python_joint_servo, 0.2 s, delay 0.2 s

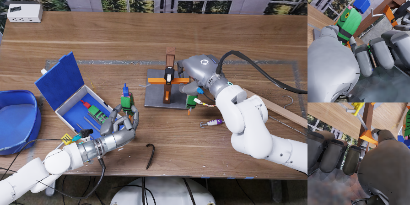R joints -12 -52 -48 -147 -37 -54 51, 510 -36 314, 14 17 -98, -99 7 -13, 10, tips -67 -152 222, -66 -169 224, -35 -148 128, -15 -150 123, 1 -156 118. L joints 15 86 87 -121 143 31 11, 479 136 193, 99 -14 8, -15 -99 9, 27, tips -57 152 220, -57 188 220, -27 155 120, -5 155 118, 13 161 109. Camera 53 51 1195, 40 -1 -92, -1 -100 0
right.servo_j([-0.216, -0.915, -0.846, -2.562, -0.641, -0.945, 0.893])
right.gripper.move(0.010)
right.move_thumb(-0.067, -0.152, 0.222)
right.move_index(-0.066, -0.169, 0.224)
right.move_middle(-0.035, -0.148, 0.128)
right.move_ring(-0.015, -0.150, 0.123)
right.move_little(0.001, -0.156, 0.118)
left.servo_j([0.255, 1.509, 1.518, -2.116, 2.488, 0.533, 0.187])
left.gripper.move(0.027)
left.move_thumb(-0.057, 0.152, 0.220)
left.move_index(-0.057, 0.188, 0.220)
left.move_middle(-0.027, 0.155, 0.120)
left.move_ring(-0.005, 0.155, 0.118)
left.move_little(0.013, 0.161, 0.109)

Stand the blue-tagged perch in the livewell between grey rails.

right.gripper.move(0.000)
right.move_thumb(-0.067, -0.151, 0.223)
left.servo_j([0.814, 1.543, 0.915, -2.281, 2.200, 0.418, 0.218])
left.gripper.move(0.000)
